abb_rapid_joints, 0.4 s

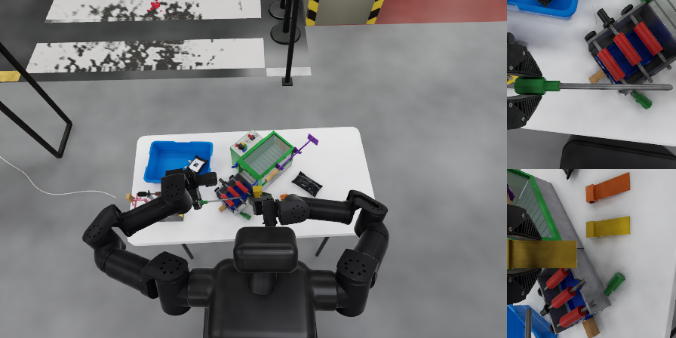R joints -59 -36 80 -124 63 -15 89, 409 7 190, 59 11 -80, -18 98 0, 35. L joints -59 66 -66 -131 -16 72 -89, 379 262 192, 4 -3 -100, -99 -16 -3, 24. Camera -93 15 1377, 47 1 -88, 1 -100 -1
T_ROB_R: MoveAbsJ [-58.7,-35.9,79.6,-123.8,63.4,-15.3,88.8], vmax, fine, tool0;
T_ROB_R: g_MoveTo 35.1;
T_ROB_L: MoveAbsJ [-58.6,65.9,-66.2,-131.1,-16.2,72.1,-88.7], vmax, fine, tool0;
T_ROB_L: g_MoveTo 23.6;

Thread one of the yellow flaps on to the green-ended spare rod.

T_ROB_R: MoveAbsJ [-60.6,-36.2,81.9,-123.9,62.7,-13.6,88.3], vmax, fine, tool0;
T_ROB_R: g_MoveTo 23.4;
T_ROB_L: MoveAbsJ [-69.2,58.4,-74.1,-126.9,-17.0,78.1,-94.1], vmax, fine, tool0;
T_ROB_L: g_MoveTo 8.2;
